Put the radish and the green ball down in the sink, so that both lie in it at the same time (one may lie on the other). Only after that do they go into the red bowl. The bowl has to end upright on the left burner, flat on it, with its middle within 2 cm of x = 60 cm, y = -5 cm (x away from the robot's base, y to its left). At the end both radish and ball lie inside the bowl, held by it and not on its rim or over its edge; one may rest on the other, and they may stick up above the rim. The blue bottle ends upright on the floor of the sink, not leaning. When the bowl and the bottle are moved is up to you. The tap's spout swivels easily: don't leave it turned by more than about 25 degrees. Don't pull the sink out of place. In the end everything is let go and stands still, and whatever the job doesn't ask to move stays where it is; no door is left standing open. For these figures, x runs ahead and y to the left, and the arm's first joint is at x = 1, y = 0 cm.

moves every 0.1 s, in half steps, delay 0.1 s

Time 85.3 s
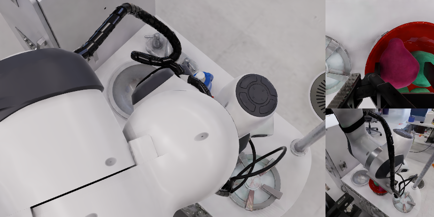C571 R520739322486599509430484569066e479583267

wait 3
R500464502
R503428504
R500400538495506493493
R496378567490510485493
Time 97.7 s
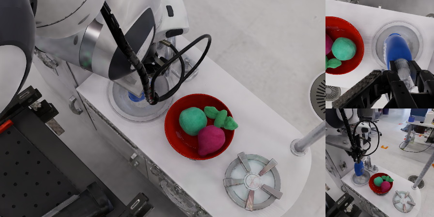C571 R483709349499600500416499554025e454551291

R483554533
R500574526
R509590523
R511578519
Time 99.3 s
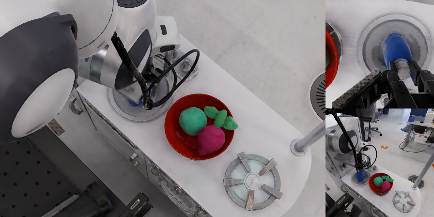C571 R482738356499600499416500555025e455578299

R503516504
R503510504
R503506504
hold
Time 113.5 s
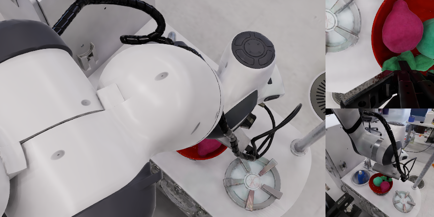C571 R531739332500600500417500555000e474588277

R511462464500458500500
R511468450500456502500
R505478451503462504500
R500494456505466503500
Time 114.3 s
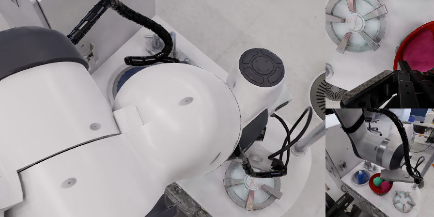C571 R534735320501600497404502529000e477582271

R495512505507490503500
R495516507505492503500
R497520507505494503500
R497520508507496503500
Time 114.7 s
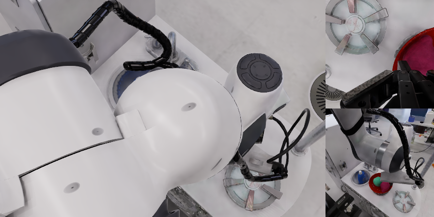C571 R533736319501600497403501526000e477582271

R499520508507496503500
R501518510506496501500
R501518510506496501500
R504516512506496501500
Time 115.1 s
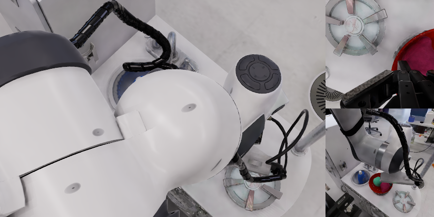C571 R533736319501600498403501526000e477583271

R503516510506496501500
R503514510504498501500
R505512509
R507508509
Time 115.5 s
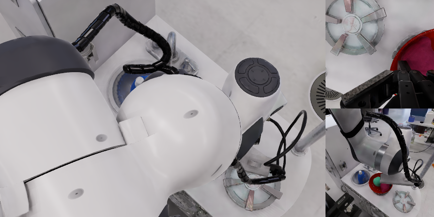C571 R532738319500600499403500525000e478584270

R507504507
R503500504
R500500500
hold
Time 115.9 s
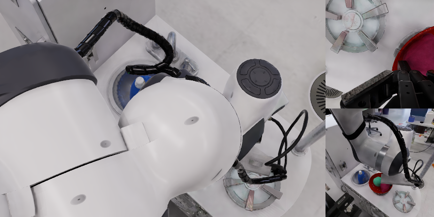C571 R533739320500600500403500524000e478585270

R498498498
R497498496
R497498496
R497498496
R498498498
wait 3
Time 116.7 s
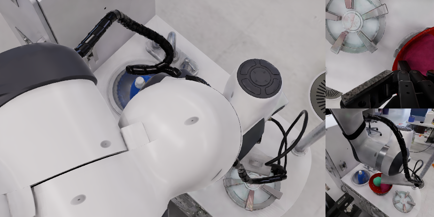C571 R533739320500600500403500524000e478586270

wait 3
R494500501
R490504501
R488506502
R484510502
R482514501
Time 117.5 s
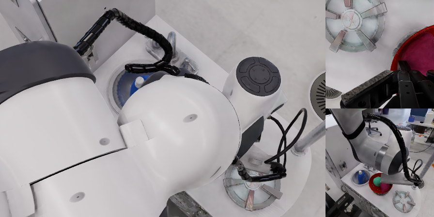C571 R533739321500600500403500524000e478586270

R482514499
R485514496
R491510495
R495508495
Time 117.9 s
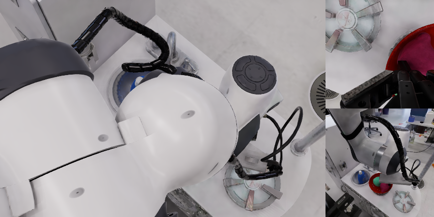C571 R531740321499600499403499523000e477586271

R495508495
R495508495
R497506494
R500504498
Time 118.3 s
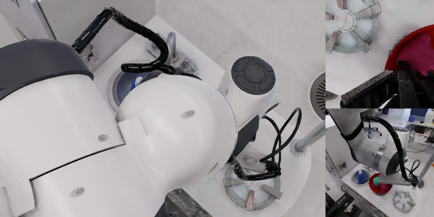C571 R530740321499600499403499524000e477586271

hold
hold
hold
hold
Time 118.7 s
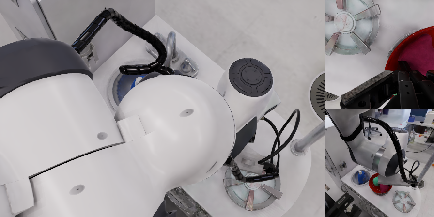C571 R530741321500600499403500525000e477586271

hold
R496502503
R491502505
R489504506
R491502505
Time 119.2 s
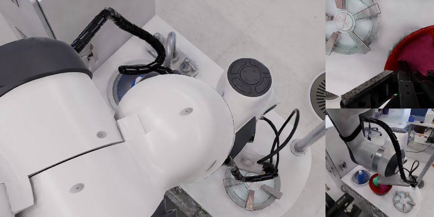C571 R529741321500600500403500525000e477586271

R494502503
hold
hold
hold
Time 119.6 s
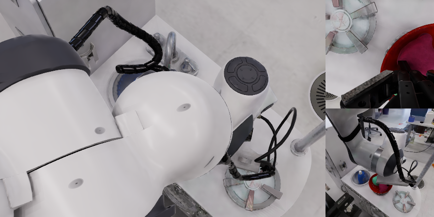C571 R529741322500600500403500525000e477586272

R506484497500502500500
R514470496500506500500
R512438496500512502500
R510410499500518502500
R492384517500524502526
R473370534499526504526
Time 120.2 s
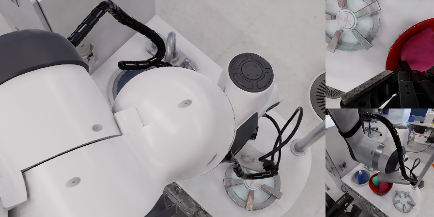C571 R532734323502600501405502532003e476581273

R452368558499528504540
R436372572497528507540
R428378575495528507540
R428384573495528507540
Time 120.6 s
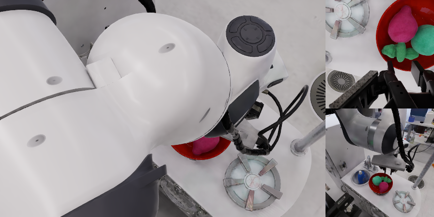C571 R528718335503600502411501545041e473568276

R446414544495520507540
R464442513495512507537
R480468489495506507527
R489484477495504507518
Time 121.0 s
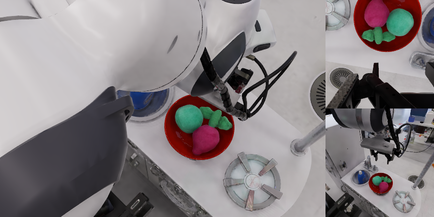C571 R522709343502600502415501552075e468561280

R491488479495502505508
R491486483497502505500
R493484491
R495484495
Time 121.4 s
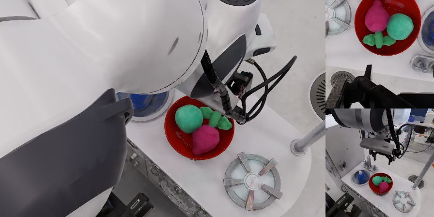C571 R521709341501600501415500553088e468560280

R496488499
R496494501
R496500503
R497504505
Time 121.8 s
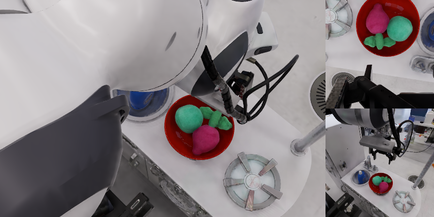C571 R521707340500600500416501554088e468558279

R499506504
R501504504
R503504504
R504504501
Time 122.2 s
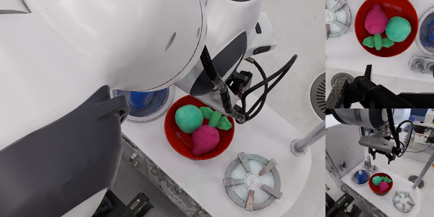C571 R520707340500600500415500553088e468558279

R504504501
R502504502
R503504504
R503504504
R503504504
R503504504
R503504504
R503504504
R503504504
R503504504
R505502503
R502502502
hold
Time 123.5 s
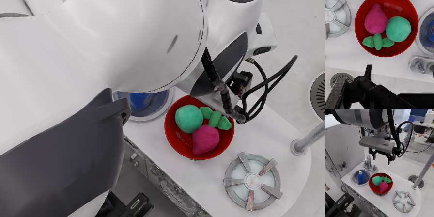C571 R521707340500600500415500553088e468558279

hold
hold
hold
hold
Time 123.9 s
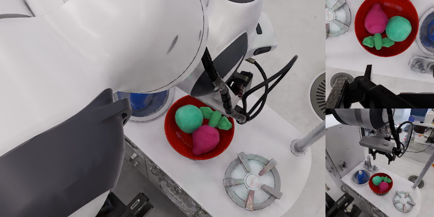C571 R521708340500600500415500553088e468558279

hold
hold
hold
hold
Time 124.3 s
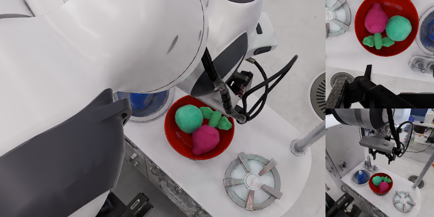C571 R521707340500600500415500553088e468558279

hold
hold
hold
hold
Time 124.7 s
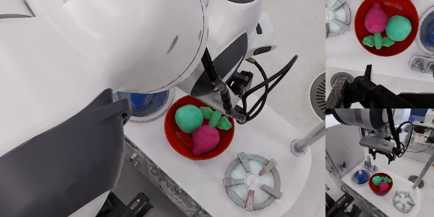C571 R521708340500600500415500553088e468558279

done
